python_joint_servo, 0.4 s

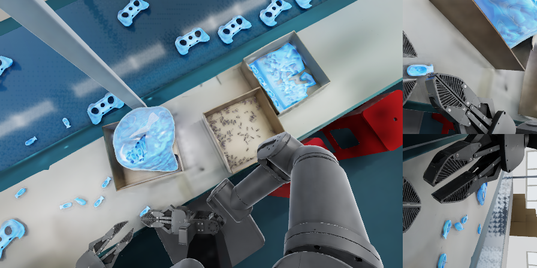R joints 154 -140 -64 -98 -12 -29 -42, 124 74 45, 46 87 -19, 88 -47 0, 3. L joints 18 88 -58 -127 17 -12 3, 121 136 57, 25 -77 -59, -95 -31 -1, 27. Camera 188 -196 701, 15 -7 -99, -49 -87 -1
right.servo_j([2.693, -2.445, -1.111, -1.708, -0.218, -0.512, -0.726])
right.gripper.move(0.003)
left.servo_j([0.307, 1.533, -1.006, -2.222, 0.300, -0.213, 0.055])
left.gripper.move(0.027)

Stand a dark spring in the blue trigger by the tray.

right.servo_j([2.707, -2.493, -1.125, -1.648, -0.228, -0.529, -0.724])
right.gripper.move(0.000)
left.servo_j([0.324, 1.506, -1.019, -2.098, 0.277, -0.381, 0.036])
